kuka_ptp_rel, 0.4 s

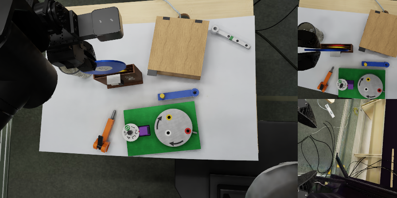R joints 8 -8 -19 -116 11 44 43, 486 -335 195, 79 22 -57, 27 -96 0, 92. L joints 119 77 107 -130 7 37 -69, 297 459 299, 0 0 -100, -99 -14 0, 5. Camera 147 216 865, 10 17 -98, 3 -99 -17

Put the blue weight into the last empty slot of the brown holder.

L: PTP_REL {A1 0.40, A2 0.97, A3 -1.39, A4 0.75, A5 -0.34, A6 0.05, A7 1.72}
L: GRIP(0.0)
